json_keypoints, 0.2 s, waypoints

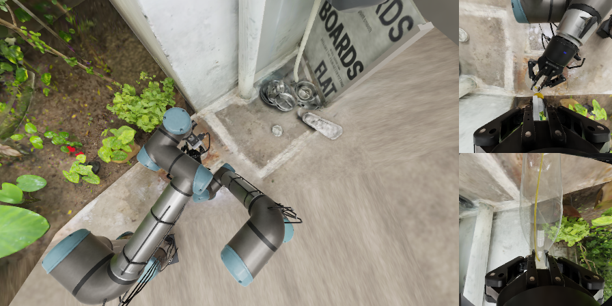R 561 -1 364, 96 3 -26, -3 100 0, 24. L 560 -5 464, 21 15 -97, -48 88 3, 24. Camera 286 -146 1196, 18 -5 -98, -26 -97 0
{"right": {"points": [445.3, -5.1, 395.2, 561.8, -22.8, 363.8, 560.3, 20.8, 363.8]}, "left": {"points": [534.9, -23.4, 580.0, 549.5, 13.9, 464.9, 570.6, -24.4, 463.4]}}

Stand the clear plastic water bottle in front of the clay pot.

{"right": {"points": [516.7, 39.9, 393.0, 631.6, 58.0, 361.6, 626.8, 77.4, 361.6]}, "left": {"points": [604.9, 45.1, 581.1, 622.6, 73.8, 465.5, 633.9, 57.1, 464.8]}}
